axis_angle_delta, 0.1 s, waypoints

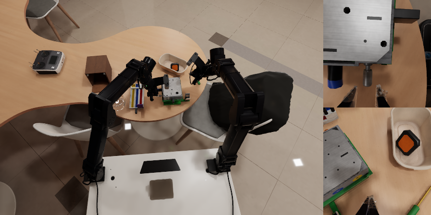R 458 -202 157, 44 55 -71, 78 -62 0, 0. L 385 -9 102, -1 -37 -93, -100 1 1, 20. Camera -139 -7 927, 47 -2 -88, -7 -100 -1

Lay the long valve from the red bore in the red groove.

right position: 0.0 0.1 0.0; rotation: -0.35 -0.48 -0.80 0.1
left position: 0.1 -0.4 -0.9; rotation: 0.00 -0.99 0.10 0.4; gripper: 2.0
